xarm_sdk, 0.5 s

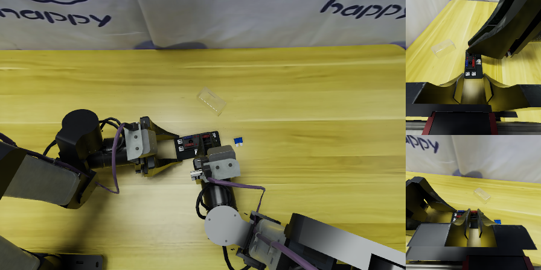R 272 14 52, 97 22 -5, 22 -98 -1, 18. L 256 80 18, 19 -95 -24, -98 -20 0, 50. Camera 143 11 629, 23 2 -97, 3 -100 -1
right.set_servo_cartesian([272.1, 13.5, 52.0, -168.2, -87.2, 0.8])
right.set_gripper_position(174)
left.set_servo_cartesian([255.9, 80.3, 17.5, 179.8, -76.3, -78.4])
left.set_gripper_position(488)

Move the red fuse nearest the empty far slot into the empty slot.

right.set_servo_cartesian([278.2, 18.0, 58.8, -132.1, -87.2, -35.2])
right.set_gripper_position(38)
left.set_servo_cartesian([258.6, 82.5, 15.7, 180.5, -75.4, -77.6])
left.set_gripper_position(340)
